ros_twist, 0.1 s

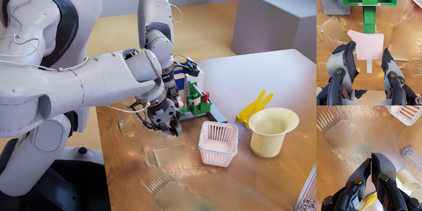R 353 -289 217, 39 11 -91, 87 28 41, 0. L 371 -46 154, 25 8 -96, 33 -94 1, 38. Camera 282 -989 822, 3 81 -59, 100 -3 0

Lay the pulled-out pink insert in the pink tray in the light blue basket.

right_twist: {linear: {x: -0.045, y: 0.111, z: -0.073}, angular: {x: 0.00, y: 0.00, z: 0.00}}
right_gripper: {position: 0.000}
left_twist: {linear: {x: -0.034, y: 0.128, z: 0.073}, angular: {x: 0.01, y: 0.07, z: 0.34}}
left_gripper: {position: 0.026}
